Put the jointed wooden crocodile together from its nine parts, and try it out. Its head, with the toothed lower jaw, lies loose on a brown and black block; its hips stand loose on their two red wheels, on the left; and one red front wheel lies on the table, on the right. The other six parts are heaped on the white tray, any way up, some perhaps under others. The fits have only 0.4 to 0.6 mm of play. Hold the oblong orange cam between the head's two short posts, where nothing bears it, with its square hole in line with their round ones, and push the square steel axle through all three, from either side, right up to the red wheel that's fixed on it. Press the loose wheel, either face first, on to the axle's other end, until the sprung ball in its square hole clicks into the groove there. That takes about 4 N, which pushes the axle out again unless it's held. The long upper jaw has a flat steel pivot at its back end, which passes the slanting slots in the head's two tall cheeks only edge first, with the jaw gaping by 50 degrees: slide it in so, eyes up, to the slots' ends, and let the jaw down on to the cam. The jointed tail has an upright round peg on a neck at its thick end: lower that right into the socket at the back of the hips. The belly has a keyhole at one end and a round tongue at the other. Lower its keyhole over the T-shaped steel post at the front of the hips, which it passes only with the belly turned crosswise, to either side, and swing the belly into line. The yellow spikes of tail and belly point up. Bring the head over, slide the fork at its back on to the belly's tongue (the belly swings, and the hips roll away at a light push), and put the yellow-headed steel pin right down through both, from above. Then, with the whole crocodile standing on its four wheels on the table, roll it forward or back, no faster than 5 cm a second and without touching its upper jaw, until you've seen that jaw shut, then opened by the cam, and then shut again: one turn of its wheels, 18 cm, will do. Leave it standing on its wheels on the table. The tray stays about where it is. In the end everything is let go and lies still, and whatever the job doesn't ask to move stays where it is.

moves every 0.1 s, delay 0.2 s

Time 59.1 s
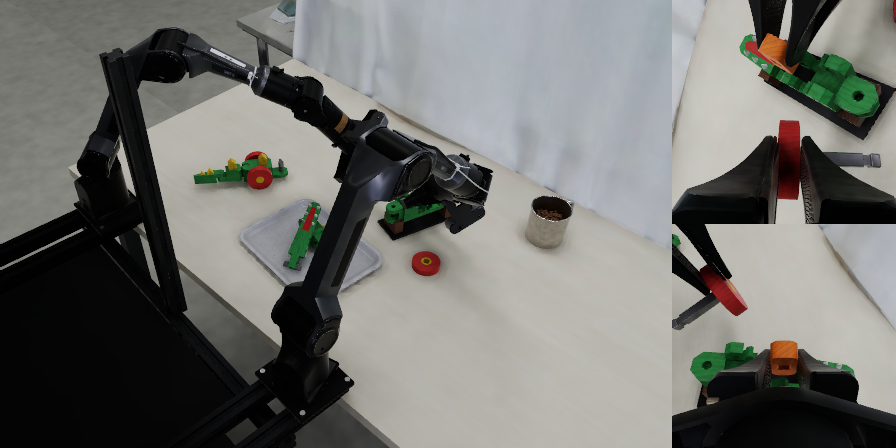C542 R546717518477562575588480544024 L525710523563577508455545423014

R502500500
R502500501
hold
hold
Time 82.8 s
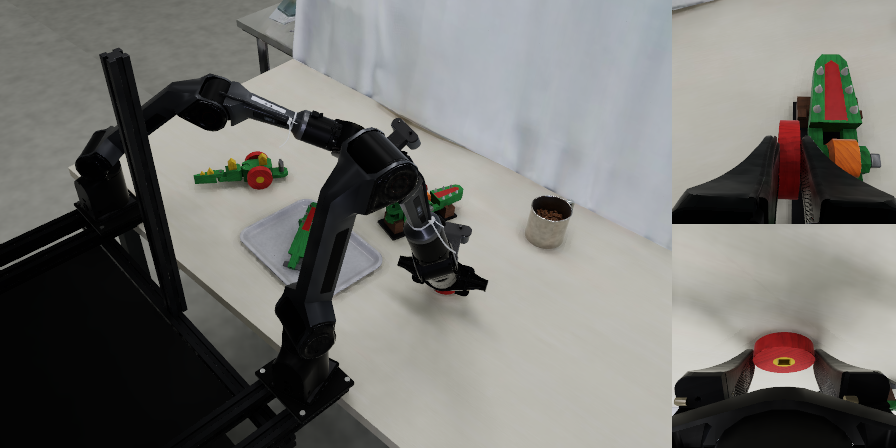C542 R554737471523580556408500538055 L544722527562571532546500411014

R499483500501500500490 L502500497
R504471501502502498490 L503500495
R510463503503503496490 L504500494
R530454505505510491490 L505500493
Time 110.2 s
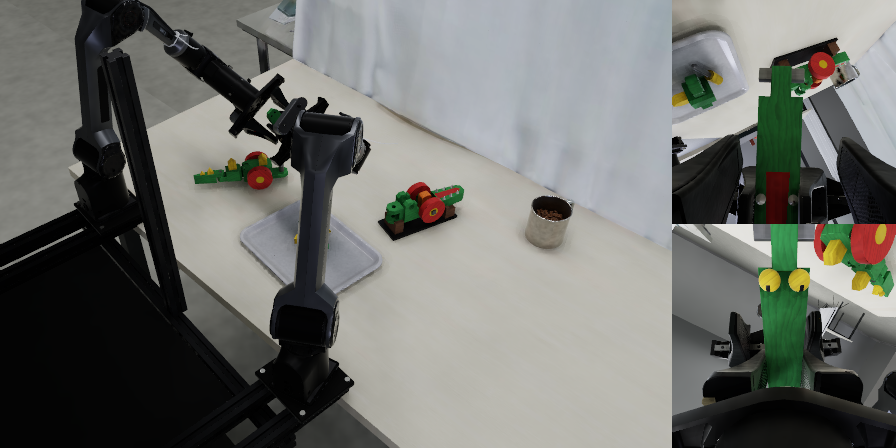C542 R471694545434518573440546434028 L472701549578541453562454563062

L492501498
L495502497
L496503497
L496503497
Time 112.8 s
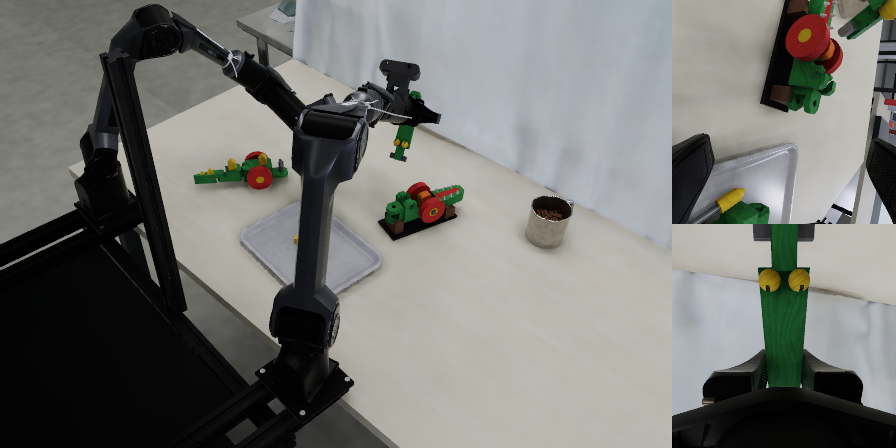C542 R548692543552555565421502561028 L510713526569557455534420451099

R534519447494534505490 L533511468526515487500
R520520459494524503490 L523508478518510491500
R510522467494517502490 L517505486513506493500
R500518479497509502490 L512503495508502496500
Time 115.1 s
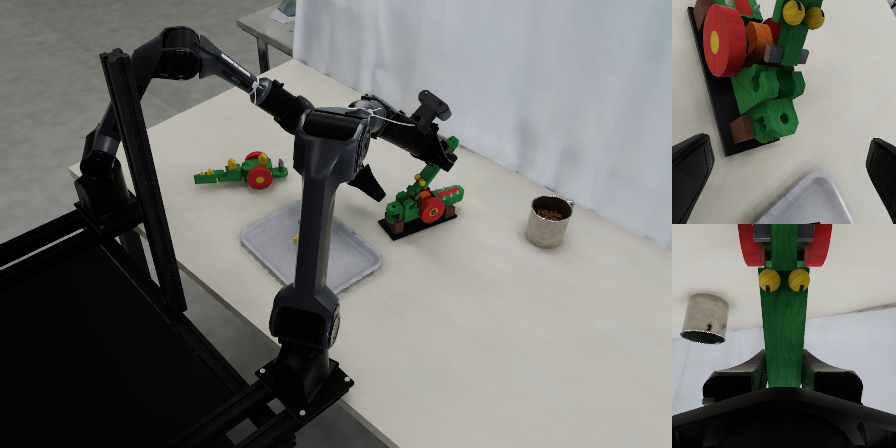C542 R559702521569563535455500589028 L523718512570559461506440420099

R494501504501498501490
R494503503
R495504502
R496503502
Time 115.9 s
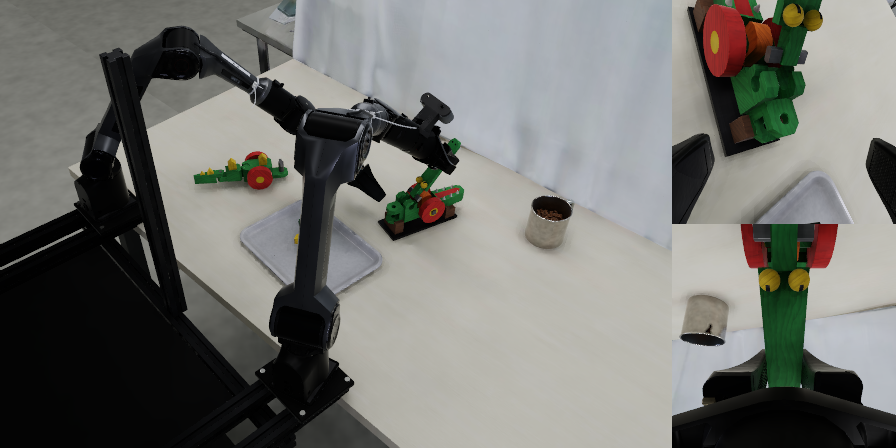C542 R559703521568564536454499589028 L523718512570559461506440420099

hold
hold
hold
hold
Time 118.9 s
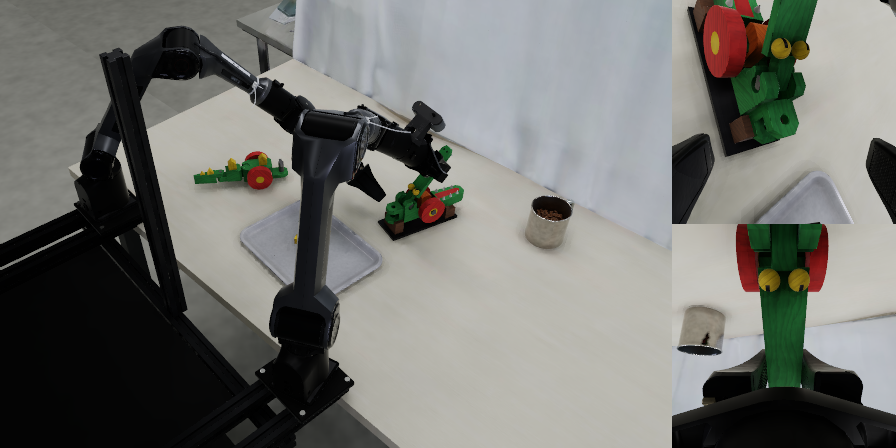C542 R555707521568564537453498588028 L523718512570559461506440420099

hold
hold
R503503501499500503490
R505505501498500506490
R506509504495499511490
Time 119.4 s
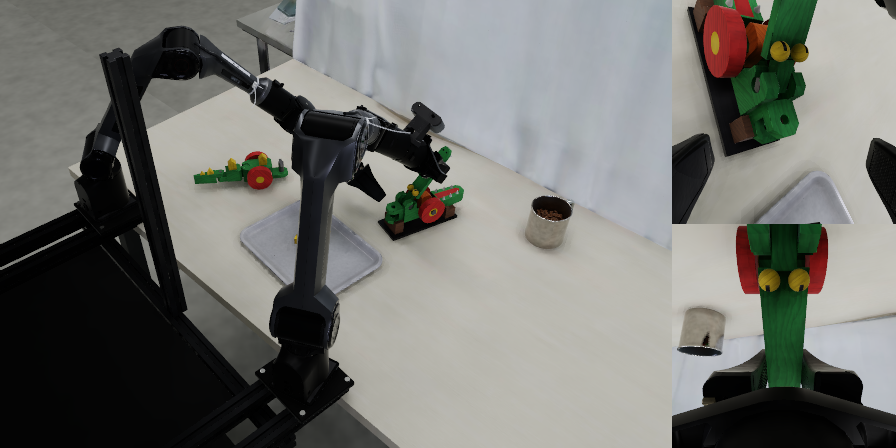C542 R555707521567564537453498588028 L523718512570559461506440420099

R509513505493500516490
R510516506492500518490
R509517505491500520490
R508518504491500520490
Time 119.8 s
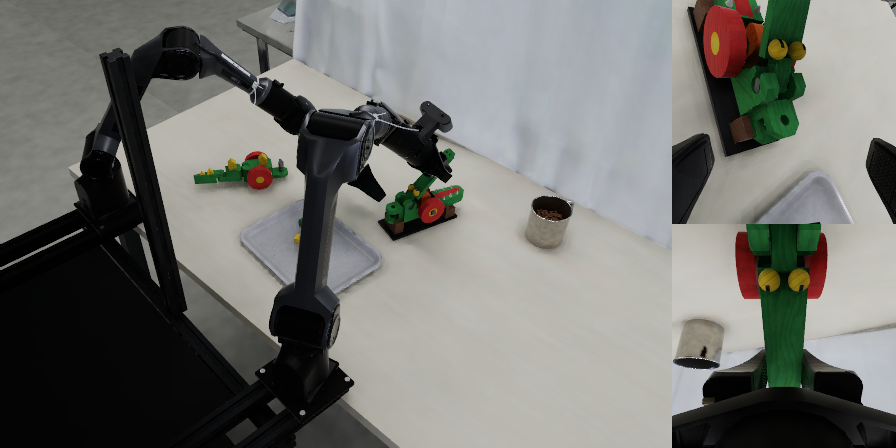C542 R557710522558575533453497588028 L523718512570559461506440420099

R507519504491500521490
R506519503491500520490
R505518502491500519490
R503514501494500514490
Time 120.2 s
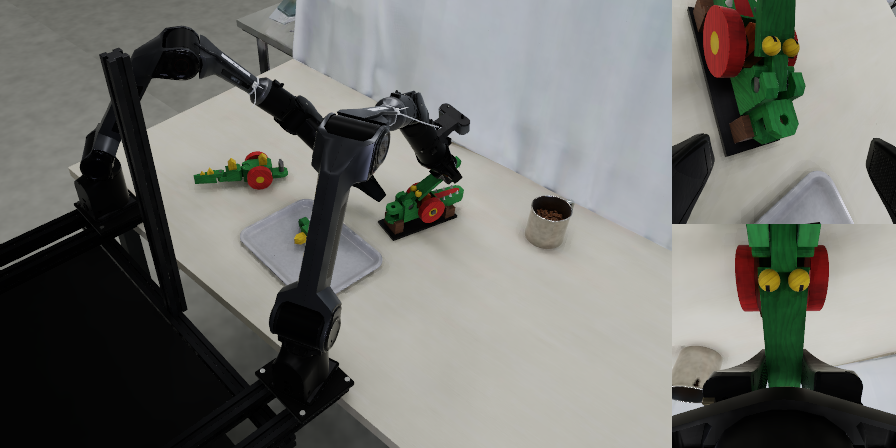C542 R559716523540589523454497589028 L523718512570559461506440420099

R501511501496500511490
R501506501498500506490
R501504501499500504490
R500502501
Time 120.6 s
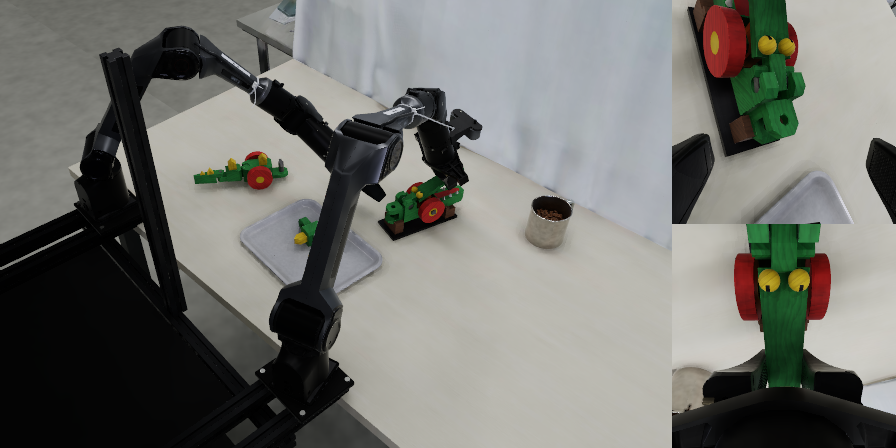C542 R559719523529594518455497589028 L523718512570559461506440420099

hold
hold
hold
hold
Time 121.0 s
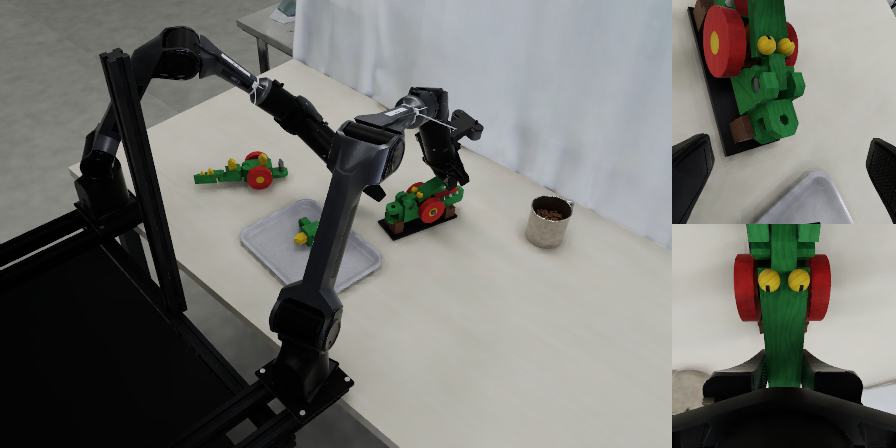C542 R559720523528594518455497589028 L523718512570559461506440420099

R500501500500500501530
R500500500500500500530
R500500500500500500525
R501500500500500500506
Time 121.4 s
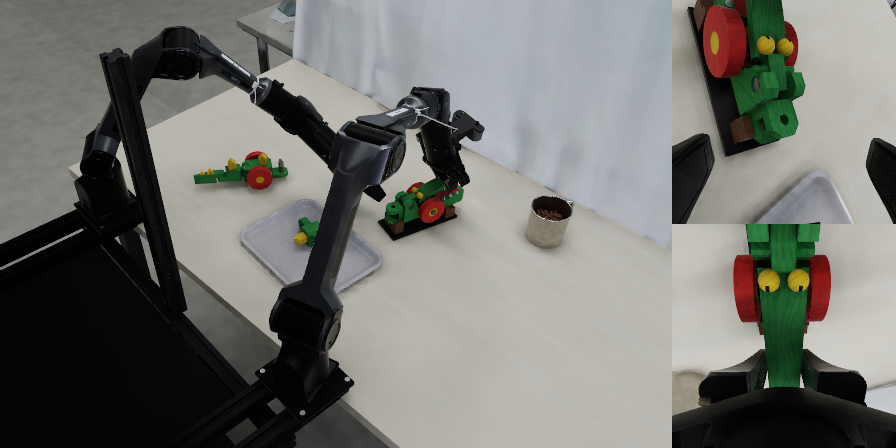C542 R559720523526595518455496589051 L523718512570559461506440420099

hold
hold
hold
hold
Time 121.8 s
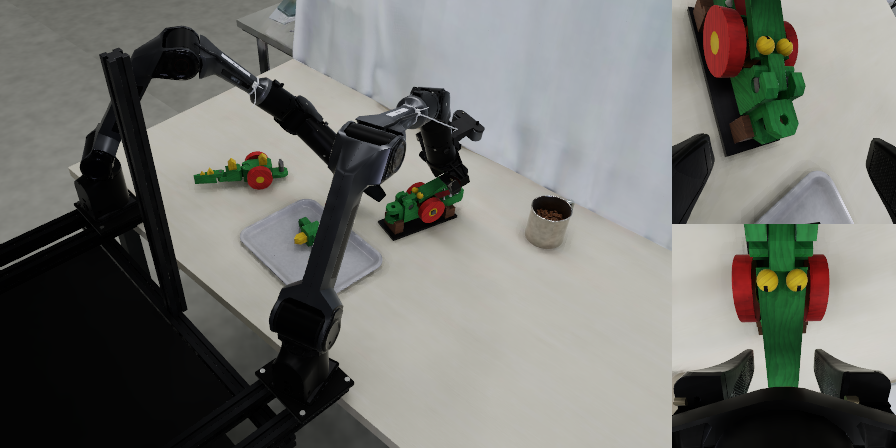C542 R559719523526595518455496589056 L523718513570559461506440420099

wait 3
R494488500501499499500 L493496508
R488475501 L487491515501501499500
R481469500501496499500 L468487526502502498500
R477465499500494499500 L452483536504504497500
R459478502496481499477 L436485537505505497500
R442493504492469500477 L428487534504505497500
R426504504488458500487 L421492524504506497500
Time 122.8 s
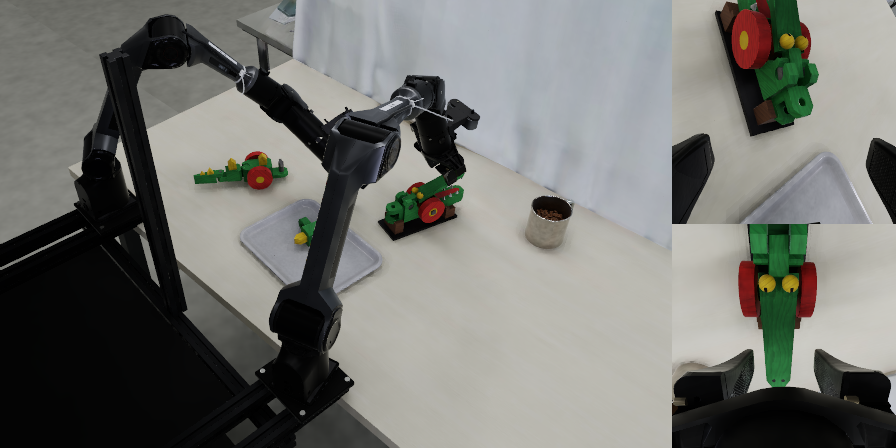C542 R554711523526595519449497586047 L511713523571559461504442419099

R419508502487453500500 L417496516503506497500
R418507496488451500500 L415499504501506496500
R419506492488451500500 L415502496500506496500
R420506486489450500500 L420504486498505496500
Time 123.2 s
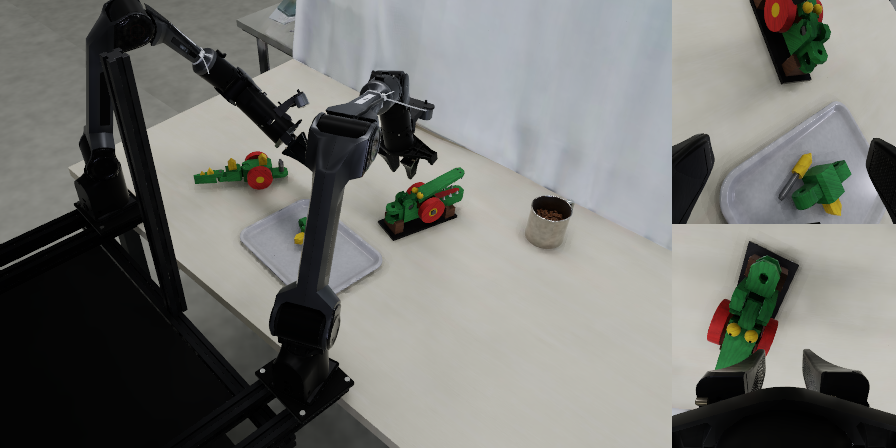C542 R530714524516597516414506551035 L485711531571559460500444417099

R422507481489450501500 L426505478496504496500
R425507475489450501500 L439506474495503497500
R428508472490451502500 L450506473494502498500
R439507471491456502500 L466505477494502499500
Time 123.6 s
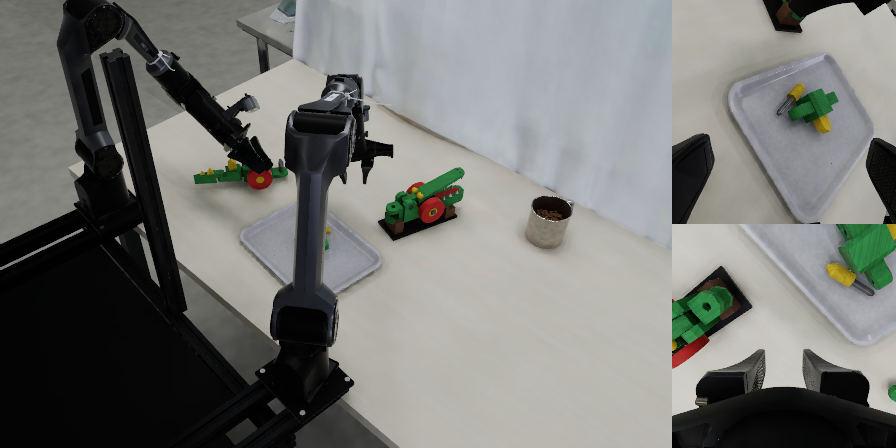C542 R506716520507599510400508497035 L460713527571555456497440420099

R448507471492462502500 L476504481495502499500
R463509477494473501500 L486502487497502499500
R475512482496481501500 L491500491
R487513489498490501500 L495499494
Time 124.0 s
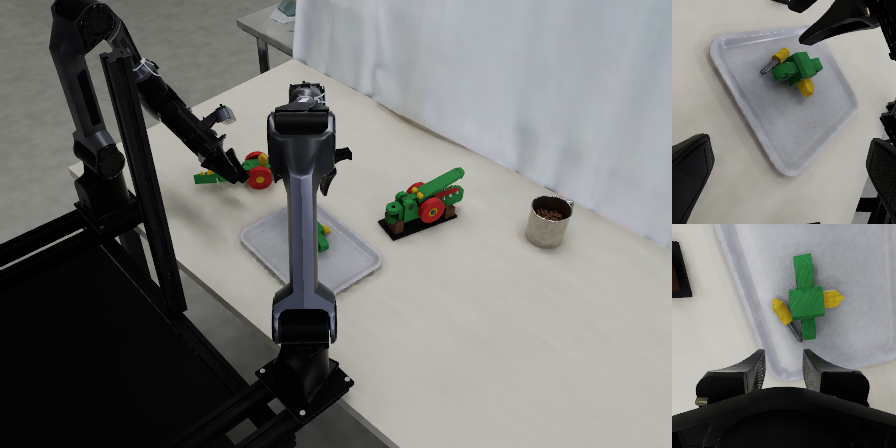C542 R488720512502600502412503453035 L452715522571553453497437423099

R493513495500495501500 L496498495
R496508500 L496498494
R497504501 L496498494
R497503501 L496499495
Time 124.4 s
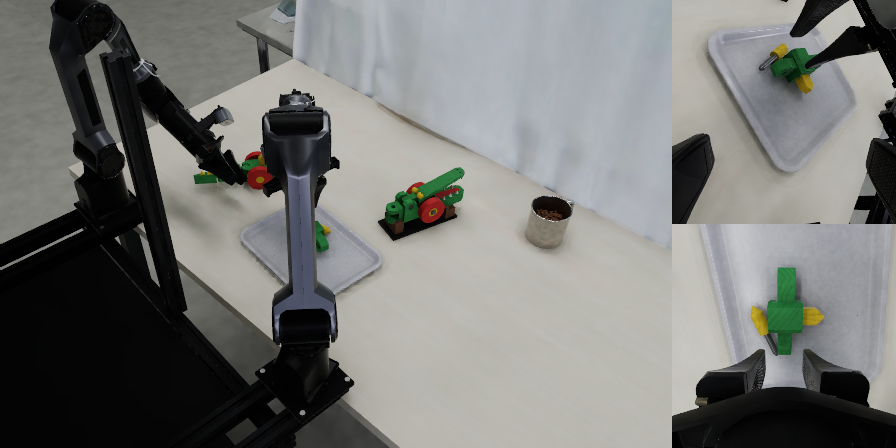C542 R486723509502600499416501446035 L452715521571553453497436423099

R497503500 L498499497
R497503500
R497503500
R497502500
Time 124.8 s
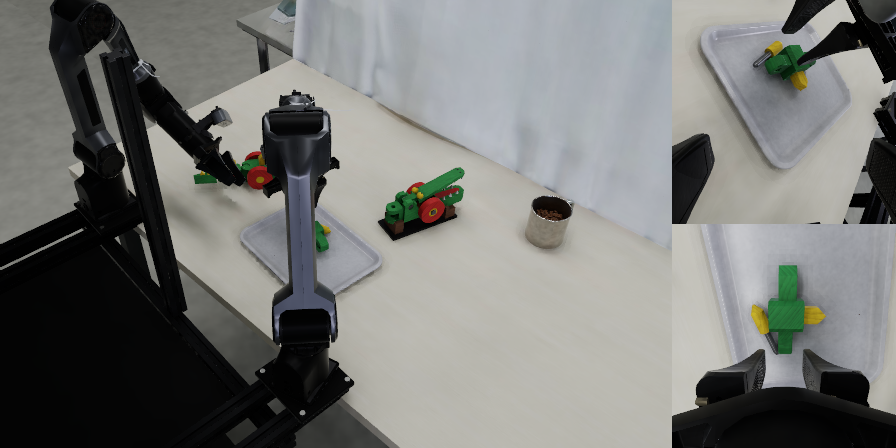C542 R486723509501600500416501445035 L451715520571552452495436424099

R498501500
hold
hold
R499508500
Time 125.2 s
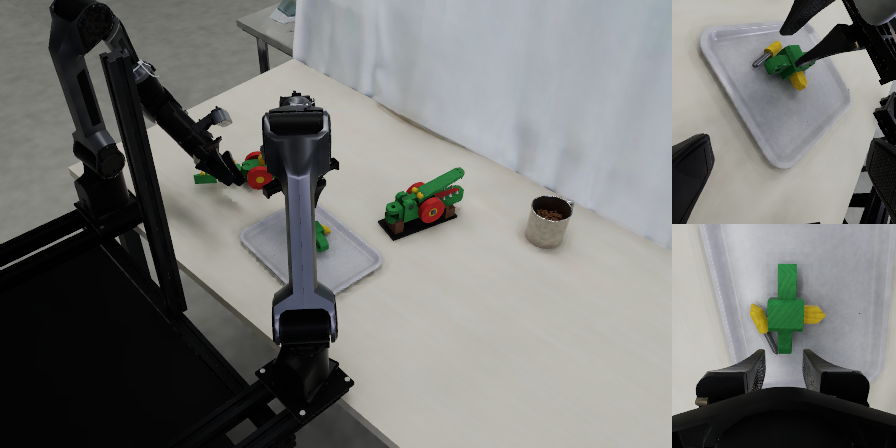C542 R486724509501600500416501446035 L451715520571552452495436424099

R499515501
R499518501
R500519501
R501516501
R502514501500501500500
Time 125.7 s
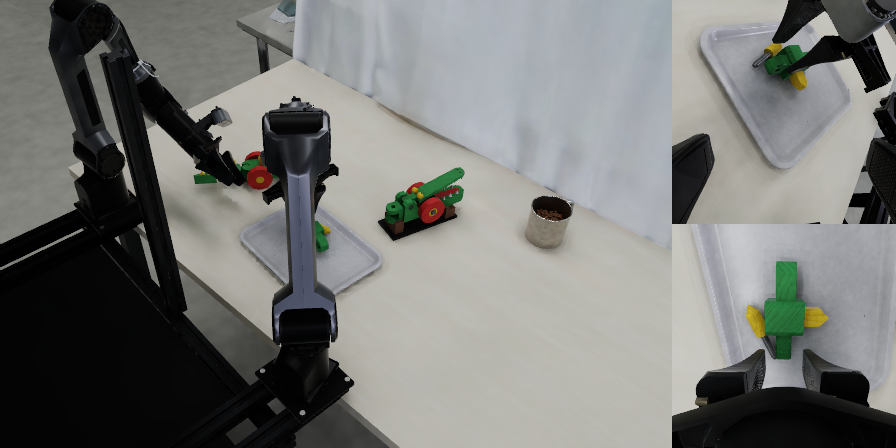C542 R485729509501600500416501445035 L451715520571552452495436424099

R502512501
R501511500
R501507500
R501504500
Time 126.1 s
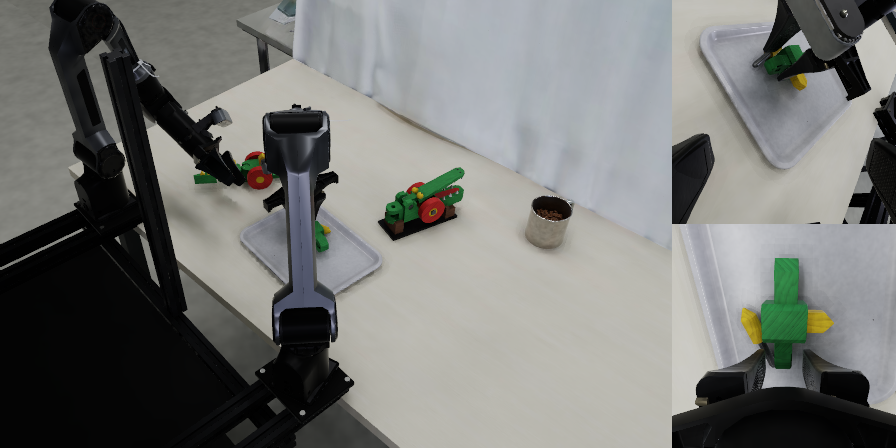C542 R485733509501600500416501445035 L451715520571552452495436424099

R501501501500501500466
R501501501500501500466
R501500500500501500481
R501500500500501500486
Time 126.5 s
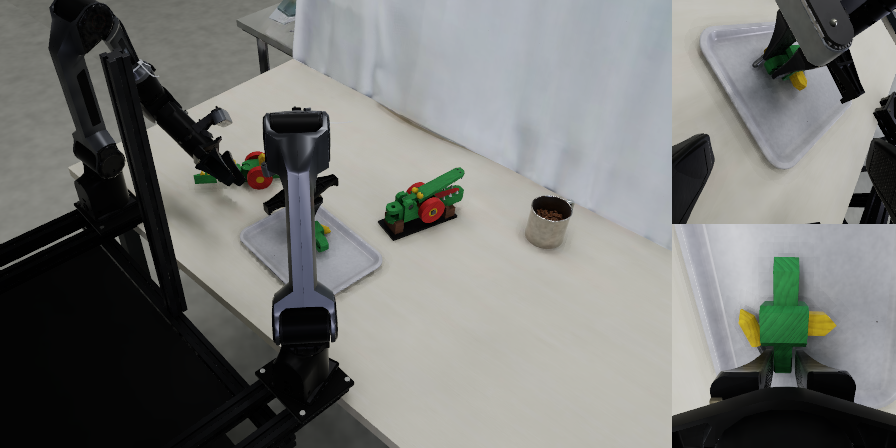C542 R485734509501600500416501445016 L451715520571552452495436424099

R501500500500501500486
R501500500500500499486
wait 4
R500488500 L503495503498499502500
R500475500 L507491505496497503500
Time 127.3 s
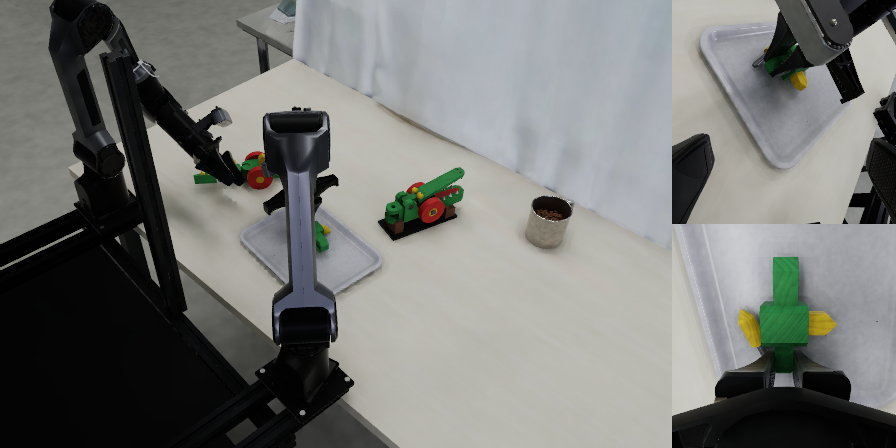C542 R485734509501600500416501446016 L451715520571552452495436424099

R499467502501505502490 L515480511492494506460
R497462504503509504490 L522470517490491508460
R492463509508524512490 L525460520488488510460
R489466514512537518490 L525455520487486512464
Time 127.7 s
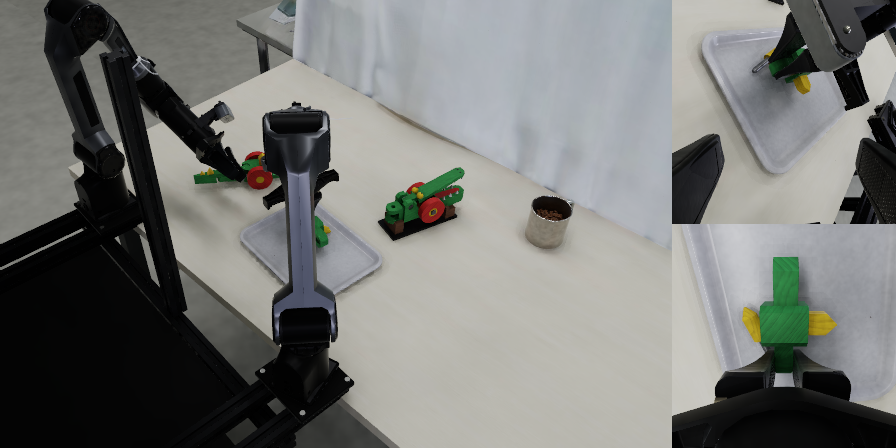C542 R485727510499600501413500451016 L455708523571552452504430429060

R490466519514546523490 L521456517488485511477
R492465523515550525490 L518459515490486510491
R497462525515551526490 L517471510493489507500
R501460525514551527490 L517480507495491505500
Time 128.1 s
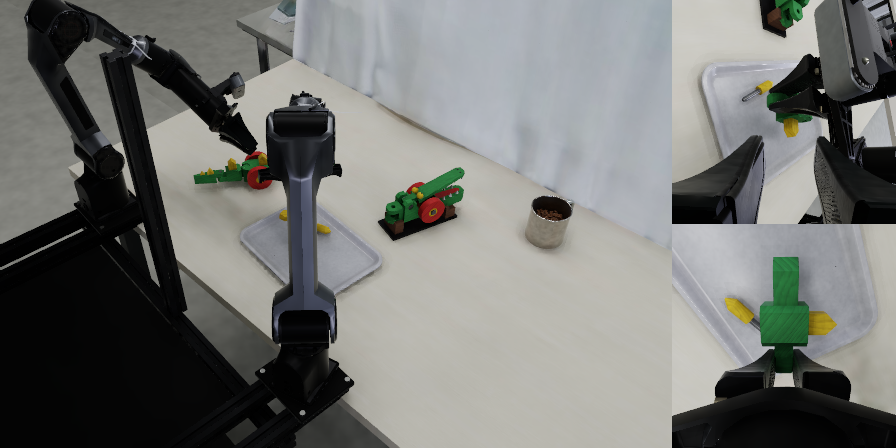C542 R482720513484597516402485491016 L461696528571554455521423440031

R505459524513548526490 L517492503498494502500
R508460522512545526490 L516498502500496500500
R510464518510537522490 L512500503502497499500
R511468515508531519490 L510499505501497499500
